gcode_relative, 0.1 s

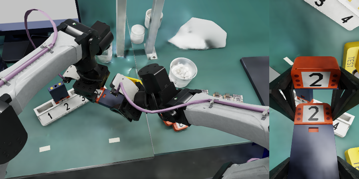R 297 -41 122, 39 66 -64, 86 -51 -1, 53. L 335 22 128, -6 -10 -99, 86 -51 0, 53. Camera -1 -1 707, 49 -15 -86, -16 -98 8

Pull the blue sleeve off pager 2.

T1 G91 G1 X-2.3 Y-3.0 Z-0.3 A0.0 B0.0 C0.0 S11.3
T2 G91 G1 X3.2 Y5.5 Z0.0 A1.7 B-0.9 C0.0 S11.9
